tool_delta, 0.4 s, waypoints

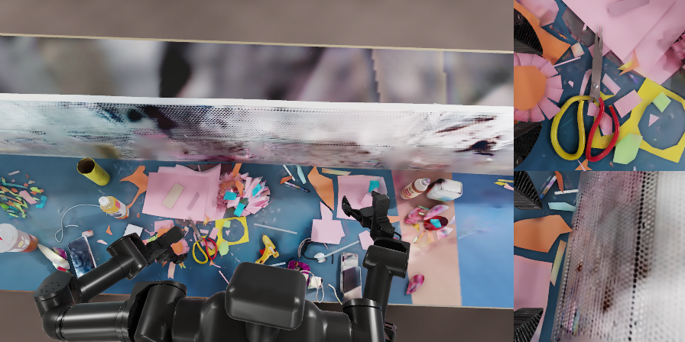R 403 1270 364, -14 59 80, 98 0 17, 105. L -304 1431 182, 29 93 21, 58 0 -81, 77. Camera 1489, 1 94 34, 100 -1 0

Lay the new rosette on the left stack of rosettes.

L579469485500502510493
